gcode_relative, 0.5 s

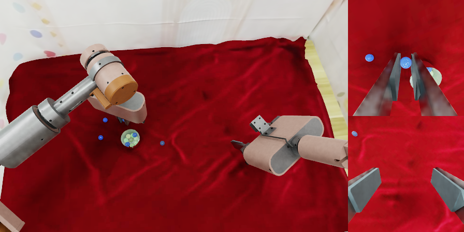R 433 -142 113, 40 30 -87, 61 -79 1, 67. L 513 175 51, 1 0 -100, -39 -92 0, 12. Camera 258 61 695, 37 -4 -93, -4 -100 2

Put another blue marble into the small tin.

T1 G91 G1 X0.0 Y0.0 Z0.0 A0.0 B0.0 C0.0 S67.7
T2 G91 G1 X-43.2 Y-10.3 Z12.0 A0.0 B0.1 C0.0 S7.5
